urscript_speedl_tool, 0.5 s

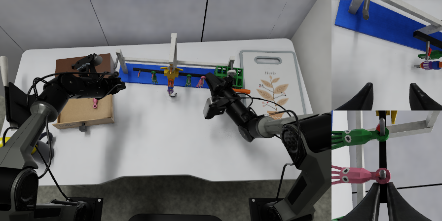R 117 687 414, -55 7 83, 9 -99 14, 7. L -189 666 374, 44 78 44, 87 -50 3, 40. Camera 844, -4 92 40, 100 4 0

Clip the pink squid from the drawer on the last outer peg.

speedl(in_tool([0.000, 0.000, 0.000, 0.00, 0.00, 0.00]), a=5) # right
rq_move(255) # right
speedl(in_tool([-0.003, -0.205, -0.014, 0.74, -0.20, 0.18]), a=5) # left
rq_move(154) # left
